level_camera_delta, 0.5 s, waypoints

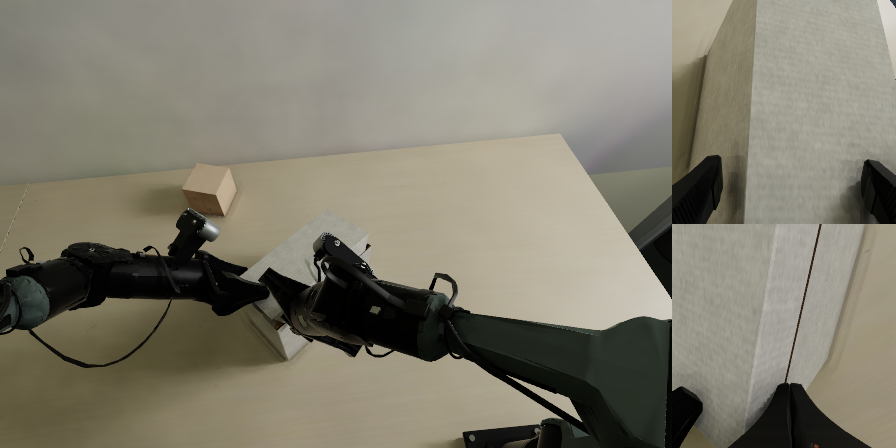R -56 549 214, -30 91 29, 76 41 -50, 0. L -136 550 271, 76 60 24, 60 -50 -63, 78. Camera 723, 0 82 57, 100 0 0

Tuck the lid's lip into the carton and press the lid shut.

R488485514504500505500 L495515495501502509499
